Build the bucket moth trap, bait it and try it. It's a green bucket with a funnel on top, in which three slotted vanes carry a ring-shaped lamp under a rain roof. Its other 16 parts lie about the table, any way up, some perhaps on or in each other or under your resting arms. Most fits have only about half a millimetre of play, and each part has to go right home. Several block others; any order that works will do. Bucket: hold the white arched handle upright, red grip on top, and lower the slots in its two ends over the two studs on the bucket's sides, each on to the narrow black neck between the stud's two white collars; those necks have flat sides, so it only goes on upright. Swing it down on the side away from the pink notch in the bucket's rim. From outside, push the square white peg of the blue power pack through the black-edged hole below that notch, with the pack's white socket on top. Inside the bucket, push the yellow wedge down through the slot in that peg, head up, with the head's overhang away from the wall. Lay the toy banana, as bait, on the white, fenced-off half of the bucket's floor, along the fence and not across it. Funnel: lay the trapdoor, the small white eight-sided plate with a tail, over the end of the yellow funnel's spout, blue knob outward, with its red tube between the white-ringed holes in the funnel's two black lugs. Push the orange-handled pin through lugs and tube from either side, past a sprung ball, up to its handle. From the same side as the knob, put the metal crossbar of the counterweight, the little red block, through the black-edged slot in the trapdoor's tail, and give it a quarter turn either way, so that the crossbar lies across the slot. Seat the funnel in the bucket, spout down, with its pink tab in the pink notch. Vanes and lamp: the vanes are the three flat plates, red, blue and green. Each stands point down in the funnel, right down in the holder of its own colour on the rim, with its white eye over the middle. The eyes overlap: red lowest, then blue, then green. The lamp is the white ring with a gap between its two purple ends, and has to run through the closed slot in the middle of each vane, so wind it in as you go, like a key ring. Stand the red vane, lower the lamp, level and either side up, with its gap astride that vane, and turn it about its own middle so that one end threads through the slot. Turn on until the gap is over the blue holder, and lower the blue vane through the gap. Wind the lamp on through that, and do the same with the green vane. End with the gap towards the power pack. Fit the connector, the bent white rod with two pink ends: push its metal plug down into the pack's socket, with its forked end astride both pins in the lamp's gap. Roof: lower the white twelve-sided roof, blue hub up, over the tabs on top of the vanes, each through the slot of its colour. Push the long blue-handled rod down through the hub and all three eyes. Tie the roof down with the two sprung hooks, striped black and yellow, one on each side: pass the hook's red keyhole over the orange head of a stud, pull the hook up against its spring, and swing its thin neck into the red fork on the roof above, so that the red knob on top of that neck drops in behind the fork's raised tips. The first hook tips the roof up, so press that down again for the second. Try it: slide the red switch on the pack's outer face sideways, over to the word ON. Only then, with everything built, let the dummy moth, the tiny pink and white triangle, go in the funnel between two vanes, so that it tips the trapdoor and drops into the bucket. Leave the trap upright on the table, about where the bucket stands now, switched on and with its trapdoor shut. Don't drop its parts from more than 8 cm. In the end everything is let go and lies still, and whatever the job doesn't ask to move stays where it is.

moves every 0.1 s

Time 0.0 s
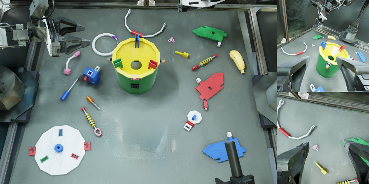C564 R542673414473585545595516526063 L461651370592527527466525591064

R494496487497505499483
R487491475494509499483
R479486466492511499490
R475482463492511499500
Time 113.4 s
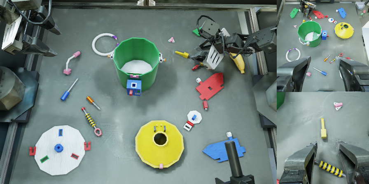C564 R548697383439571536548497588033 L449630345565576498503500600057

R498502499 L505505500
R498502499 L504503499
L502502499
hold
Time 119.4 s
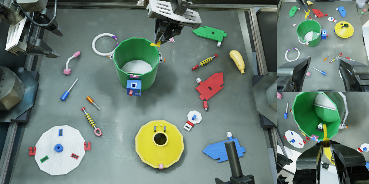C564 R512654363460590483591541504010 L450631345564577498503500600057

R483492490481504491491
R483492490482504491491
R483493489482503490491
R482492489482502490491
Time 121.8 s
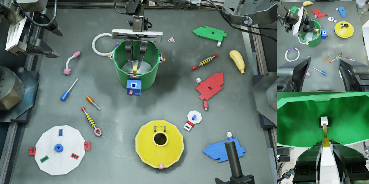C564 R496673352492574433599499488010 L450631345564577498503500600057

R500492496
R500492497
R500492497
R500492497
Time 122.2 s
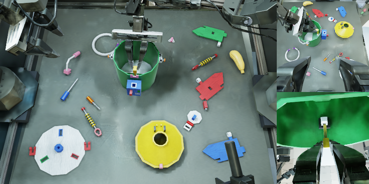C564 R496673352493574433599499489010 L450631345564577498503500600057

R500492497
R499493498
R499493499
R499495500
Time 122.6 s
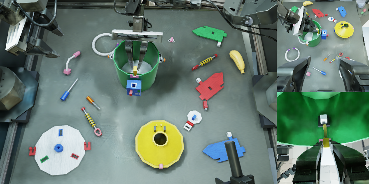C564 R496672351493574433599500489010 L450631345564577498503500600057

R499496500
R499498500
R499498500
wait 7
R500501501
R500502500
R500502500
R501503500
R501504500
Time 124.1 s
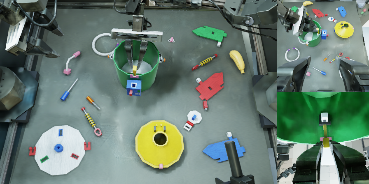C564 R496671351492574433599501490010 L450631345564577498503500600057

R501504500
R501504500
R502504500
R502506500
R502505500
R501505500
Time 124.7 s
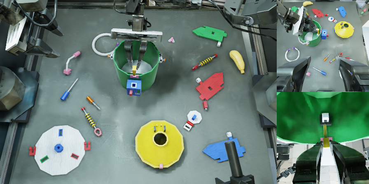C564 R495671352492574433599502490010 L450631345564577498503500600057

R502506500
R502506500
R502507499
R503508499
R503509500
R503509500
R502510500
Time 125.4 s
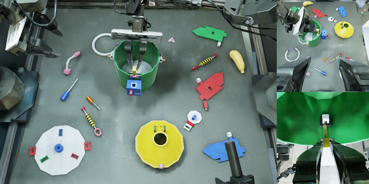C564 R495672352491574433599502490010 L450631345564577498503500600057

R502510499
R502511500
R503511499
R503509500
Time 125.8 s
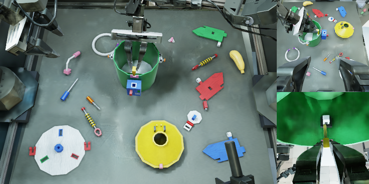C564 R495673352491574433599503490010 L450631345564577498503500600057

R503509500
R503509499
R503508500
R502508499
R501506500
R501505501
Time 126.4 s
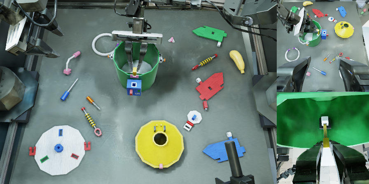C564 R496674351492574433599502490010 L450631345564577498503500600057

R500504500
R501504500
hold
hold
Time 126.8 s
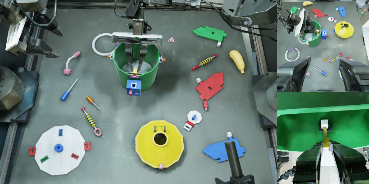C564 R496675351493574433599501490010 L450631345564577498503500600057

R500498500
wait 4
R499498501
hold
R499498500
hold
hold
R499501500
R500503500
R500504501
R500506501
R500508500
R501509500
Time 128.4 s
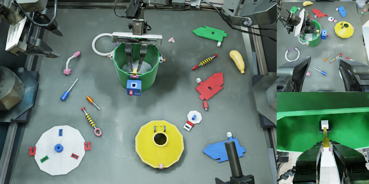C564 R496676352492574433599501490010 L450631345564577498503500600057

R500510500
R501511499
R501511500
R501511499
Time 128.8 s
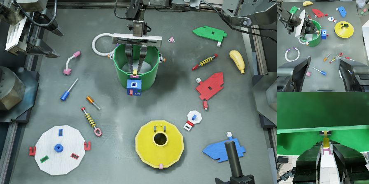C564 R496677351492574433599501490010 L450631345564577498503500600057

R501512500
R500512499
R500511500
R500511500
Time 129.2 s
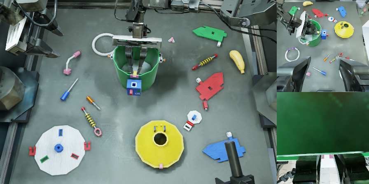C564 R496679351492574433600501490010 L450631345564577498503500600057

R500512500
R501512500
R501511500
R501510500
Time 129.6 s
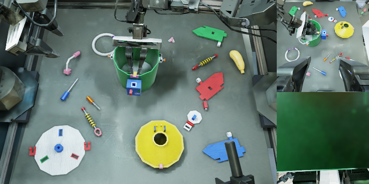C564 R496680351492574433600502490010 L450631345564577498503500600057

R501510500
R500508500
R501509500
R501508500
R501508501
R500508499
R500508500
R500507500
R500506501
R500507500
R500506500
R500506500
R500507500
R500507500
R501506500
R501506499
R500506500
R501506499
R500504499
R500501499
R500500499
R500499499
R500498499499500500491
R500498499
R501499500
R500498499
hold
R501500500
R500502499
R500502499
R500502499
R500503498
R501504499
R501505499
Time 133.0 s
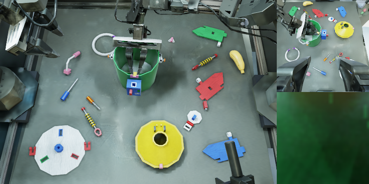C564 R496681351492573432599502490010 L450631345564577498503500600057

R500505499
R500506498
R500507498
R501508498
R500507499
R500507498
R500506498
R500507498
R500507498
R501508498
R500507498
R500507498
R500507498
R500506498
R500506498
R500506498
R500506498
R500506498
R500506498
R500506498
R500503499
R500500500
R500497502
R500495502
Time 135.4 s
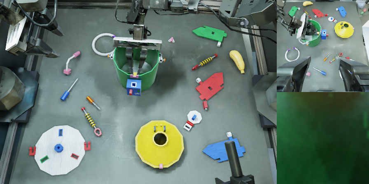C564 R496681351492572431599502490010 L450631345564577498503500600057

R499495502500500501516
R500496503501501500516
R499495502501501501512
R499496502
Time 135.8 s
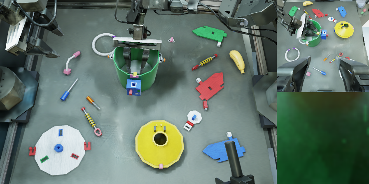C564 R496681351492572432599501489024 L450631345564577498503500600057

R500496502
R500495502
R500495502
R501496501
R500496501
hold
